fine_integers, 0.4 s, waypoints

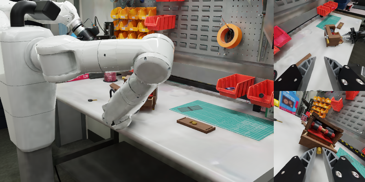R 434 -85 53, 84 52 -16, 53 -70 49, 16. L 489 234 222, 34 -57 -74, -86 -52 0, 23. Camera -434 -978 471, 67 69 -28, 72 -70 0
43359,-8508,5346,-20406,-12154,-20159,1628,48873,23410,22172,23002,-13008,8828,2330

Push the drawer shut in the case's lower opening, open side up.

43568,-8332,5297,-20371,-12156,-20196,2980,48902,23453,22146,23015,-13013,8821,2291
